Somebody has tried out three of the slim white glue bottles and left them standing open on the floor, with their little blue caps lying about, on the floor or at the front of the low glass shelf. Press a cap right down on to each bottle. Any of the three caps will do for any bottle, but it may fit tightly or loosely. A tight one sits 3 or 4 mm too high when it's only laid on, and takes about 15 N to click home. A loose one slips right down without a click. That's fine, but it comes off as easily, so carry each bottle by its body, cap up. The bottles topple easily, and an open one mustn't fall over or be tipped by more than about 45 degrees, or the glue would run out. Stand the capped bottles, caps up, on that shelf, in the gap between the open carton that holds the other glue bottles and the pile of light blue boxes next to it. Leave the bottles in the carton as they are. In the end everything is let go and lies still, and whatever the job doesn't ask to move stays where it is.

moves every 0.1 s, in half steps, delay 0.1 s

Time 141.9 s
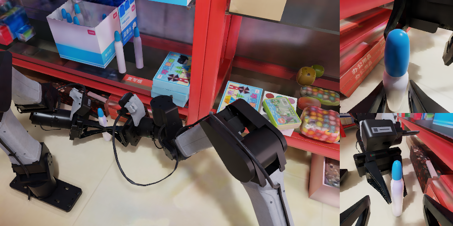C547 R455655383409519538538499592068 L448665386593536511514496401030

R495468504508498504500 L500490507506502498492
R495468504506498505500 L500490507506502498500
R496468505506498505500 L500490507506502498500
R496468505506498505500 L500490507506500498500
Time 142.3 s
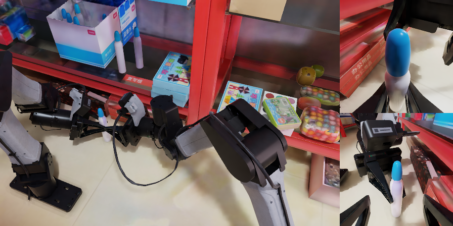C547 R455655382409519538538499592068 L448665386593536511513496401023

R496468505506500505500 L502490509506500498500
R496468505506500505500 L500492507506500498477
R496468505506500505500 L502490506505502496477
R496468505506500505500 L501490504503502498479
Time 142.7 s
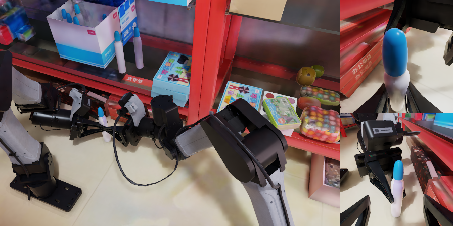C547 R455654382409519537538499593068 L448665387593536511513496401022

R496468505506500505500 L501492504503502498479
R496468505506500505500 L500490507506500498479
R496470505506500505500 L499466516506498498490
R496472505505500504500 L497442520506496498490
